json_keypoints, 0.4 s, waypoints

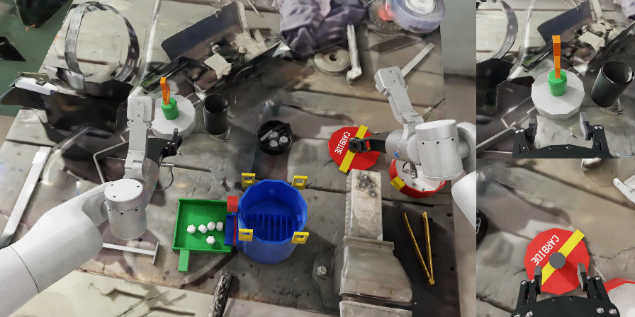R 671 -111 82, 52 24 -82, 42 -91 0, 48. L 600 325 103, 86 9 -50, 10 -99 0, 58. Camera 169 87 879, 46 7 -89, 16 -99 0
{"right": {"points": [608.2, -140.3, 179.8, 656.5, -80.3, 81.7, 685.0, -142.0, 81.5]}, "left": {"points": [497.1, 314.1, 163.9, 604.2, 286.2, 103.4, 596.2, 363.6, 103.5]}}

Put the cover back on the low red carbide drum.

{"right": {"points": [625.2, -131.7, 130.4, 672.5, -70.9, 32.1, 701.9, -132.7, 31.9]}, "left": {"points": [497.1, 314.2, 163.9, 604.1, 286.3, 103.4, 596.2, 363.7, 103.6]}}
